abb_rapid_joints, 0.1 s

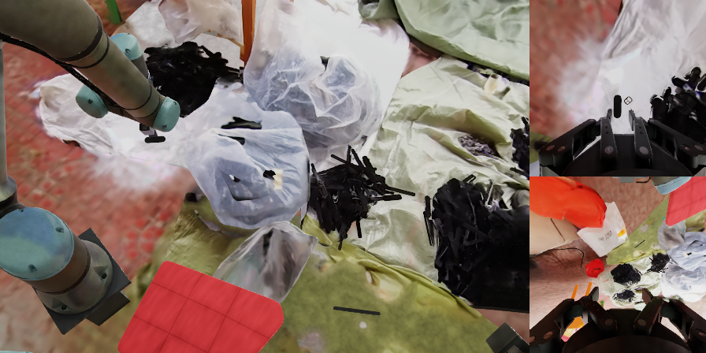R joints 45 -128 111 -95 -71 -40, 369 -342 593, 47 0 -88, 1 100 0, 87. L joints 114 -55 127 -162 -91 61, 369 596 52, 0 0 -100, 59 81 0, 37. Camera 119 -177 1101, 32 37 -87, 75 -66 0
T_ROB_R: MoveAbsJ [45.2,-127.9,111.1,-94.8,-71.1,-39.6], vmax, fine, tool0;
T_ROB_R: g_MoveTo 87.2;
T_ROB_L: MoveAbsJ [113.9,-54.9,126.9,-162.0,-90.7,60.7], vmax, fine, tool0;
T_ROB_L: g_MoveTo 36.5;

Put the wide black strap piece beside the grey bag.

T_ROB_L: MoveAbsJ [113.2,-50.5,127.1,-166.6,-90.7,60.0], vmax, fine, tool0;
T_ROB_L: g_MoveTo 36.1;
